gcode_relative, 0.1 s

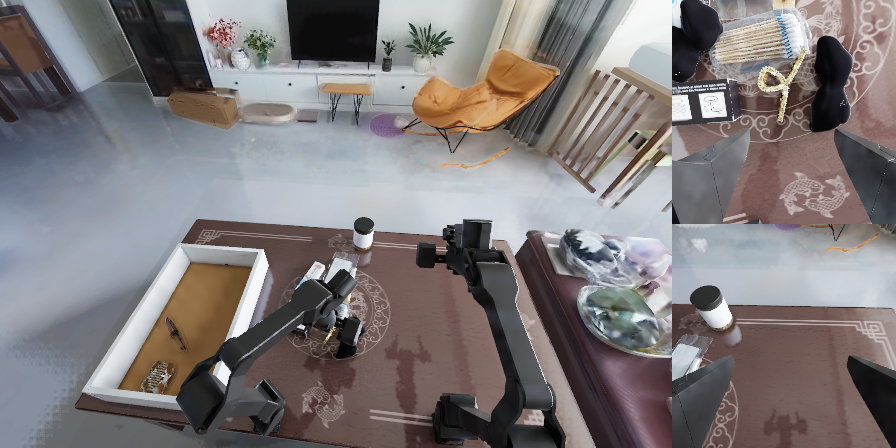R 357 -231 295, 77 0 -63, -2 -100 -2, 86. L 200 86 131, 19 -5 -98, -33 -94 -2, 67. Camera -128 35 888, 70 5 -72, 5 -100 -1

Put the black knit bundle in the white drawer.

T2 G91 G1 X-0.2 Y-15.6 Z-7.9 A-0.4 B-0.3 C-1.1 S66.9
